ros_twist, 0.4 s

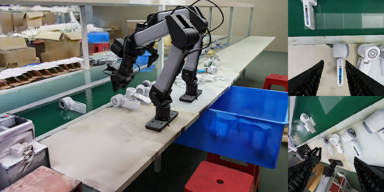R 258 -96 186, 10 52 -85, -45 -74 -50, 93. L 253 140 101, 40 -6 -91, -10 -100 2, 55. Camera -411 1085 460, 46 -83 -33, -87 -49 0

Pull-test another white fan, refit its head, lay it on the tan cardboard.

right_twist: {linear: {x: 0.000, y: 0.000, z: 0.000}, angular: {x: 0.00, y: 0.00, z: 0.00}}
right_gripper: {position: 0.094}
left_twist: {linear: {x: -0.055, y: -0.025, z: -0.005}, angular: {x: 0.00, y: 0.00, z: 0.00}}
left_gripper: {position: 0.056}
